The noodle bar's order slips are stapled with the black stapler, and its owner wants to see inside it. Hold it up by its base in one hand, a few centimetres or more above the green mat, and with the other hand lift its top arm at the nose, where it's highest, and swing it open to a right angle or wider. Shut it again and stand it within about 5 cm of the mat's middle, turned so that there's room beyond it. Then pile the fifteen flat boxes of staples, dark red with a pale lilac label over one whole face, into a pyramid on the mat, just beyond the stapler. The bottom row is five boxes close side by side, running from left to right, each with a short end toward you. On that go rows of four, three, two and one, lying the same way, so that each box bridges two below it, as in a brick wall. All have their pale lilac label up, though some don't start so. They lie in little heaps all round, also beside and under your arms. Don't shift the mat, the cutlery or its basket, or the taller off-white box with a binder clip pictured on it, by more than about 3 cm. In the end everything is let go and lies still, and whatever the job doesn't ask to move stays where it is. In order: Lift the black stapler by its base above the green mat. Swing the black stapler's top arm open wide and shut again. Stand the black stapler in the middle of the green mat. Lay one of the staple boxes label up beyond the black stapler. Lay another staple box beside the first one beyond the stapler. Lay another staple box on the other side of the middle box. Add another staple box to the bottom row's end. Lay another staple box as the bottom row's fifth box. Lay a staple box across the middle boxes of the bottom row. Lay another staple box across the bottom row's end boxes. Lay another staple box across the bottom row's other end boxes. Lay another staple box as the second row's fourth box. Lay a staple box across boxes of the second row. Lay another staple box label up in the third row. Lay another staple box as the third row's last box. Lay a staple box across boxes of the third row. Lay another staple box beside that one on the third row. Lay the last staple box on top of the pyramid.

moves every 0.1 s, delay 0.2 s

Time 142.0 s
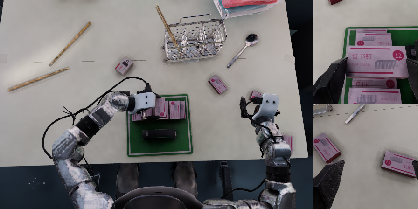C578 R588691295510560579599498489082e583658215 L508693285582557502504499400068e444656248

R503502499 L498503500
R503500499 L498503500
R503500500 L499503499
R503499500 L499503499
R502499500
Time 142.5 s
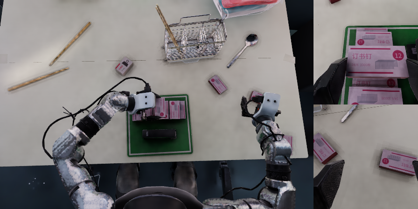C578 R589692295511562578599499486082e583658216 L508694285582557503504499400068e444656248

R501499500
hold
hold
R513502504497507501500 L500505499
R524505508494514502500 L499510498
R532510508491520503500 L498514499
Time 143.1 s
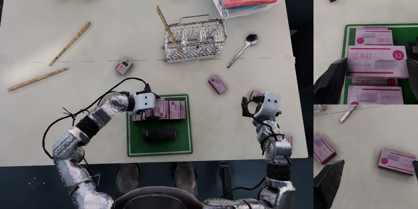C578 R590692295513562578599499485082e583658217 L508694285582557502503500400068e444657248

R534517504488521504500 L497516501
R523526500490514503500 L497513502
R512534496493507501500 L496510502
R505528494496502499500 L497505501
R502520499 L498503500
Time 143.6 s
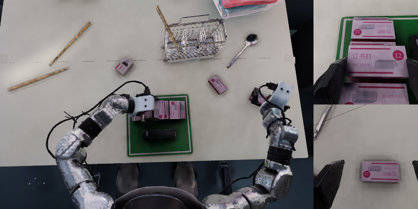C578 R600695300526569567592502462082e580658227 L507700285582557502503500400068e444659247

R501517500 L498503500
R500519500 L498503500
R500516499 L499503500
R500513499 L499503500
R500511500 L498503500500500502514
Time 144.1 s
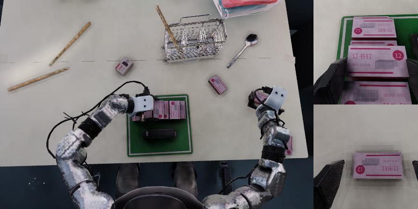C578 R601703299527570566592502460082e579661228 L507700285583556502502500400068e444660247

R500511500 L499503499500500502512
R499511500 L499503499500500502509
R499509501 L500500500
R498507501 L502496500
R499505501 L502496500
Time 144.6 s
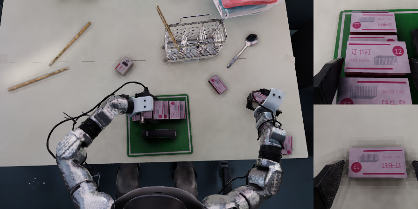C578 R601708299527571565592501460082e578663228 L506702284581559502503499400078e445660247

R498502501 L501497501
R498502501 L500497502
R497501502 L500498502
R498501502 L500499502
R498501502
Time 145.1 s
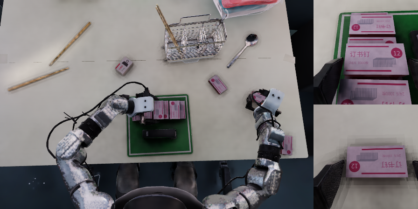C578 R601709299528571565592501460082e577664228 L507702284581558502502500400078e444660247

R499500501
hold
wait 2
L500487500
R500500500 L500474500
L490476500498497500500
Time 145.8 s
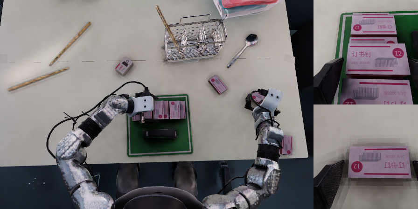C578 R601710299528570565592500461082e577664228 L506701285581558502502501400078e444659247

L482488501497493501500
R500500500500500500474 L474496504497491503500
R500500500500500500474 L474497504497491503500
R500500500500500500484 L472498504498490503500
R500500500500500500489 L473498504498490503500
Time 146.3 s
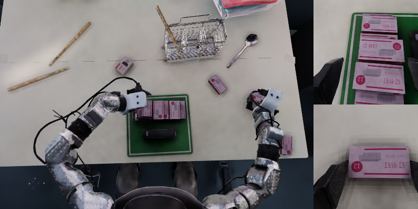C578 R601710299528570565592500461070e577664228 L499694287579561508510501401078e439654245

R500491500500500500460 L473499504498490503500
R500481500500500500460 L473499505497490503500
R487481499500491500460 L472499505497490503500
R475486498501484501490 L471499505497490504500
R464493497500478502490 L472499505498490503500
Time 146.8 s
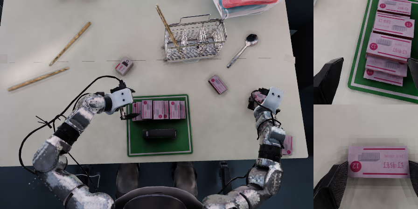C578 R601706299528570565593498462068e578663228 L486692290573565519525500403078e434650240

R462492498501477502490 L471499506498490503500
R462491498501476501490 L471498506498490503500
R462493497500477501490 L469499506497490504500
R463492498501477501490 L479500504498493503500e496501494
R465493497501477500490 L489500502499496501500e498504497
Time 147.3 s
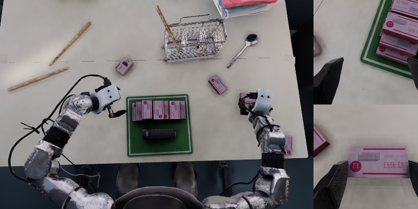C578 R586703297505571570600499493068e581660223 L474691292566570527538501407078e431648237

R466493496500477500490 L495501501
R466493496500477500490 L497500500
R466493496500477500490 L498502499
R466492497501477500490 L498503499
R466492497501477500490 L498502499
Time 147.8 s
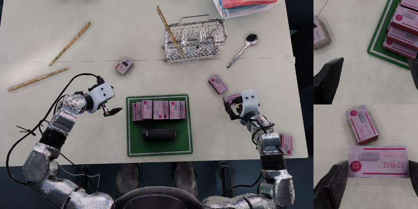C578 R571700295479571567596501529068e583656222 L471691293564570530542501409078e430648236

R466493496501477500490 L499501499
R466494495500477500490
R467494495500477500490
R467494495500477500490
R467494495500477500490
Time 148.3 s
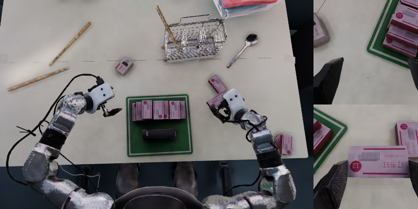C578 R555697292456570556580501560068e582655225 L470691293564571530543500410078e430648236

R466495495500477500490
R466495495500477500490
R466495495500477500490
R467496495500477500490
R468496495499478500490
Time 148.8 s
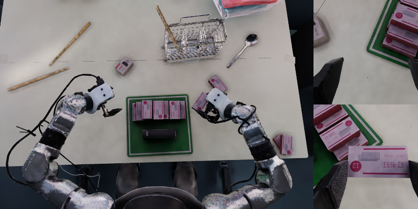C578 R540694290439570538553500585068e580654231 L470691293564571530543500410078e430648236

R467496495499478501490
R467496495499478500490
R468495495500478500490
R480497497500486500490
R483497497500487501490
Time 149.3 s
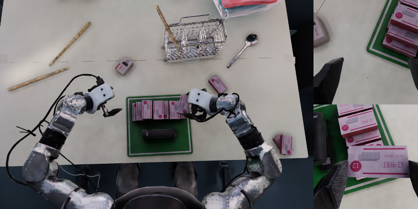C578 R525691287430570514521501598068e575655239 L470691293564571530543500410078e430648236

R482496498500487501490
R479494499501486501490
R487496500500491500490
R493502500500496501490
R495506501
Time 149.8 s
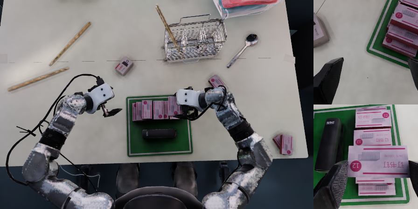C578 R517690285429570499500501600068e569655245 L470691293564571530543500410078e430648236

R496507501
R496507502
R496507501
R496507501
R497506501
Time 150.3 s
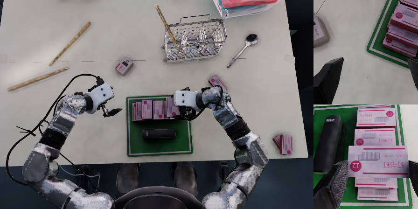C578 R516693285429570497497501600068e568657246 L470691293564571530543500410078e430648236

R497502502
R497500502
R497499501
R497498501
R497498501
